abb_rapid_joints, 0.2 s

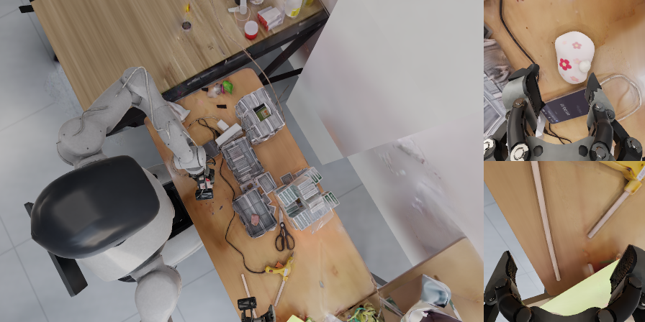R joints -175 -35 160 -102 -101 -57 -19, 160 -566 123, 21 18 -96, 95 -29 15, 121. L joints 28 -57 -2 -118 42 -29 -68, 232 11 100, -4 -28 -96, -92 39 -7, 53. Camera 335 -121 1347, 6 9 -99, 87 -50 0
T_ROB_R: MoveAbsJ [-175.3,-34.6,160.4,-102.2,-100.5,-57.3,-19.2], vmax, fine, tool0;
T_ROB_R: g_MoveTo 120.6;
T_ROB_L: MoveAbsJ [27.5,-57.0,-2.2,-117.9,42.1,-28.5,-68.0], vmax, fine, tool0;
T_ROB_L: g_MoveTo 53.3;

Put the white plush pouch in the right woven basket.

T_ROB_L: MoveAbsJ [28.7,-53.9,-1.5,-120.7,42.5,-26.4,-69.2], vmax, fine, tool0;
T_ROB_L: g_MoveTo 54.7;
